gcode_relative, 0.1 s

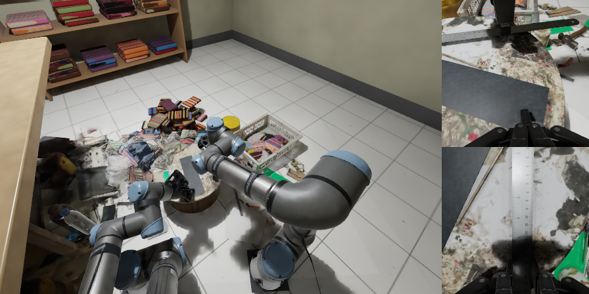R 459 -65 32, 0 0 -100, 73 -69 0, 26. L 321 62 27, 39 -51 -77, -80 -60 -1, 0. Camera -118 -65 846, 66 -3 -75, -5 -100 0

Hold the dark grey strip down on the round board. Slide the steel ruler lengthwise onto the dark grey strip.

T1 G91 G1 X-2.2 Y5.3 Z0.4 A0.0 B0.0 C-1.7 S0.0
T2 G91 G1 X0.0 Y0.0 Z0.0 A0.0 B0.0 C0.0 S0.0
